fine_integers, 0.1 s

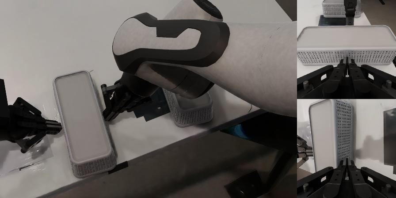R 638 -23 50, 1 58 -81, -1 -81 -58, 1. L 646 106 41, 0 -80 -60, -100 -1 1, 1. Camera 144 43 859, 52 -16 -84, -29 -96 0
63813,-2302,5018,-25225,191,-32,139,64582,10606,4076,16764,-16506,8319,143

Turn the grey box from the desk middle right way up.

64140,-1698,7886,-24467,648,1438,0,64461,9663,7062,16355,-15462,7521,33
